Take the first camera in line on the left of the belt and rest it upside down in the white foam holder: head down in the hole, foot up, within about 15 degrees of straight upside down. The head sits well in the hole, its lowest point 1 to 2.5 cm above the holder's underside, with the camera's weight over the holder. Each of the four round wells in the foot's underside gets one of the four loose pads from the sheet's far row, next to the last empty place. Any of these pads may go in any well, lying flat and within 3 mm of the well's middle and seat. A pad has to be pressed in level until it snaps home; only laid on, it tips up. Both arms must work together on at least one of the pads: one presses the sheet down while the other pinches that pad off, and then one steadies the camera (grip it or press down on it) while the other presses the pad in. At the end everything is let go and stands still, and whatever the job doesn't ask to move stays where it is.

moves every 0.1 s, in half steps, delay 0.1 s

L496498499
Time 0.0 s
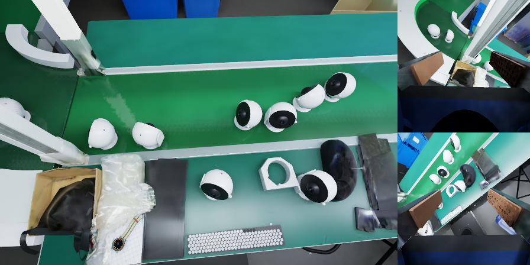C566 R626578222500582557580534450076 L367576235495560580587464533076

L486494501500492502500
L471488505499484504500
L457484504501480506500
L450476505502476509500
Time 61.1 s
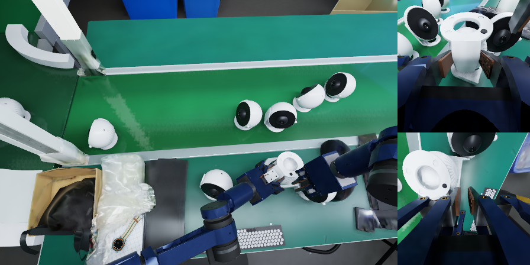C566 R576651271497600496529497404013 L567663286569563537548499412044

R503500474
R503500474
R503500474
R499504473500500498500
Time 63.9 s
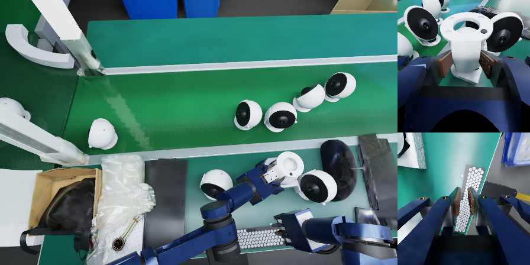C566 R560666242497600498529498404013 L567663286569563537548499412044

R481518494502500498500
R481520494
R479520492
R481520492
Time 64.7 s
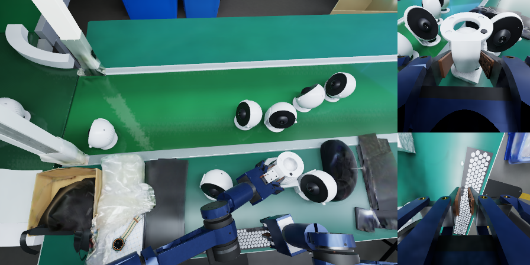C566 R552674240498600499529499404013 L567663286569563537548499412044

R484520497
R482522497
R482520497
R484518497
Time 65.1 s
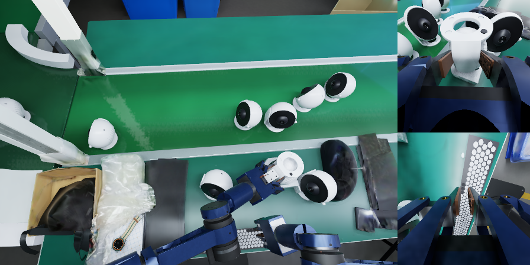C566 R548678240498600499529499404013 L567663286569563537548499412044

R486516497
R488514498
R492510499
R494510499
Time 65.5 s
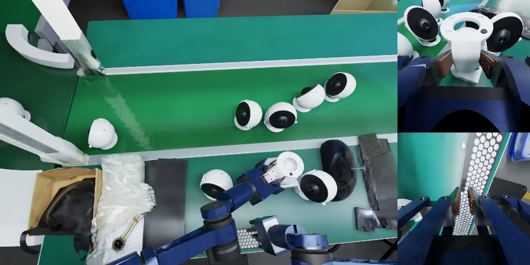C566 R546681240498600499529499404013 L567663286569563537548499412044

R494512499
R492512499
R494510499
R494508499
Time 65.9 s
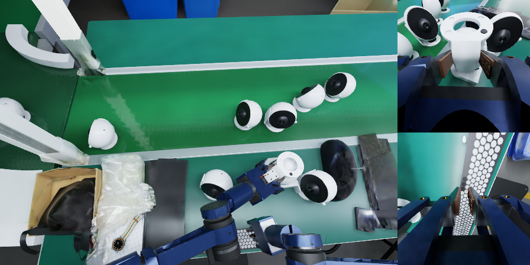C566 R545683239498600499529499404013 L567663286569563537548499412044

R496508501
R496508501
R496506499
R496506499
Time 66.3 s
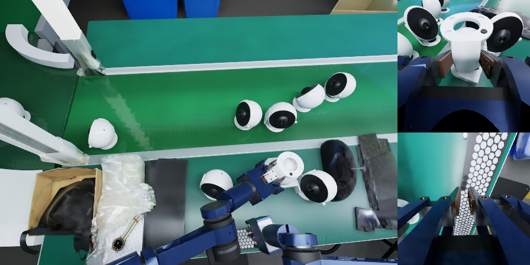C566 R544684240498600499529499404013 L567663286569563537548499412044

R496506499
R498506500
R498504500
R498504500
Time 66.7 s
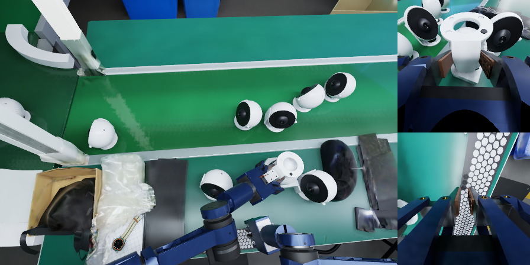C566 R544686239498600499529499404013 L567663286569563537548499412044

R498504500
R498504500
R500504500
R500506500
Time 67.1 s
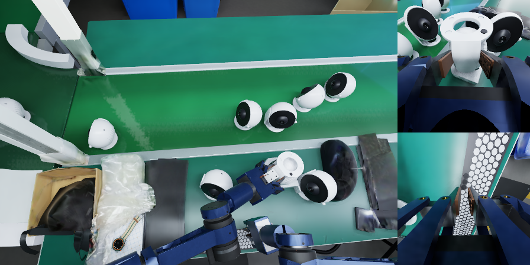C566 R543686239498600499529499404013 L567663286569563537548499412044

R498506500
R498504500
R500504500
R500504500
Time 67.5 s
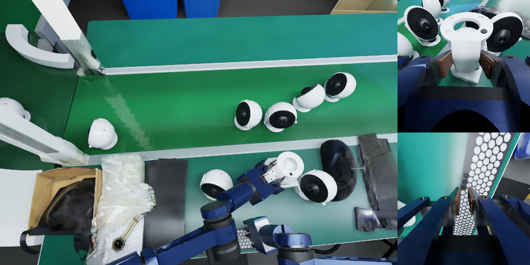C566 R543687239498600499529499404013 L567663286569563537548499412044

hold
hold
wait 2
R498502502
R498504502502500500500
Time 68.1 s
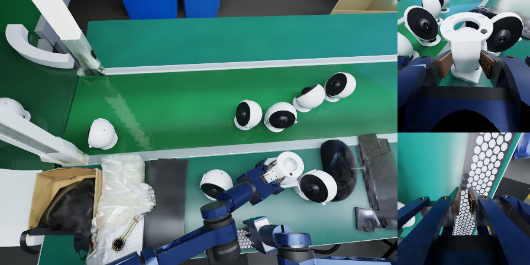C566 R543688240498600499529499404013 L567663286569563537548499412044

R500506500
R500504500
R500504500
R500504500
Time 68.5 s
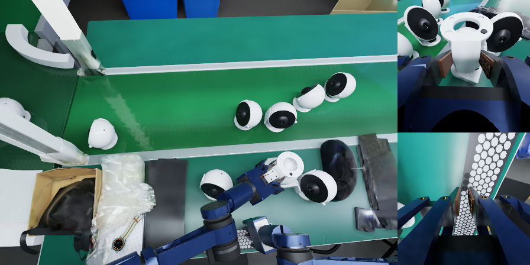C566 R543689240498600500529500404013 L567663286569563537548499412044

hold
R500502500
R500504500
hold
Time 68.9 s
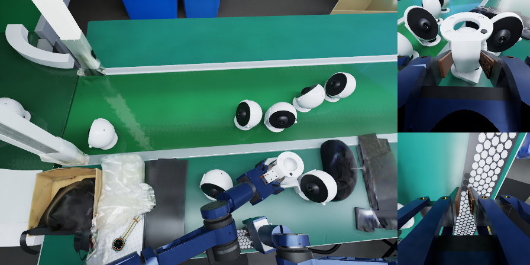C566 R543689240498600500529500404013 L567663286569563537548499412044

R500502500
R500504500
R500504500
hold
